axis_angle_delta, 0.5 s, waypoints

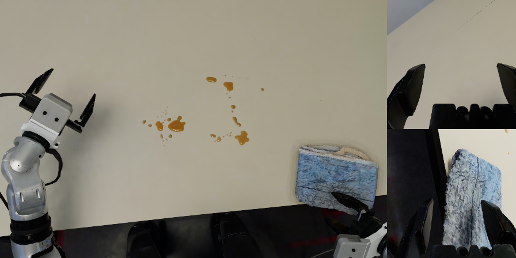R 170 -278 25, 62 55 -56, 74 -18 64, 54. L 408 223 179, 89 -39 -25, -46 -80 -39, 83. Camera 96 14 905, 28 -2 -96, -6 -100 0

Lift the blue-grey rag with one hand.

right position: 0.0 -0.1 0.2; rotation: 0.60 -0.60 -0.53 0.9; gripper: 7.0
left position: 0.0 0.0 0.0
